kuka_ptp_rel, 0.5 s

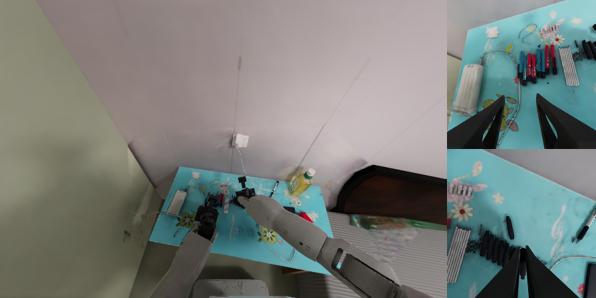R joints -22 -23 59 77 -69 -36 -53, 555 -77 72, 46 -13 -88, 12 -97 21, 8. L joints -13 15 -24 -96 10 40 -24, 462 144 98, 66 10 -74, -17 -95 -28, 48. Torso joints -135. Base. Camera 157 61 944, 65 0 -76, 0 -100 1

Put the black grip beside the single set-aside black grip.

R: PTP_REL {A1 -0.43, A2 1.31, A3 -0.26, A4 -3.42, A5 1.73, A6 -0.16, A7 1.89}
R: GRIP(0.0)
L: PTP_REL {A1 0.43, A2 0.59, A3 -0.49, A4 0.00, A5 0.77, A6 -0.01, A7 -0.19}
L: GRIP(49.7)
